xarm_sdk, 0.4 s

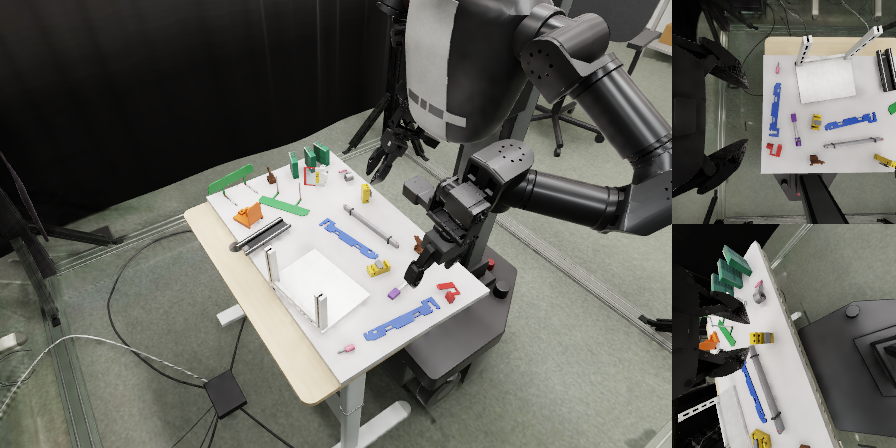R 78 -212 91, 45 -17 -88, 39 92 2, 46. L 279 257 203, 0 -14 -99, -100 0 0, 92. Camera 788 645 964, -40 -59 -70, -83 56 0
right.set_servo_cartesian([77.9, -212.2, 90.6, 178.4, 28.8, 156.4])
right.set_gripper_position(428)
left.set_servo_cartesian([279.4, 257.3, 202.6, -179.9, -7.9, -90.2])
left.set_gripper_position(850)

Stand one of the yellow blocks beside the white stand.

right.set_servo_cartesian([68.4, -202.6, 83.9, 179.7, 29.7, 159.5])
right.set_gripper_position(422)
left.set_servo_cartesian([279.4, 257.2, 202.5, -179.9, -8.0, -90.2])
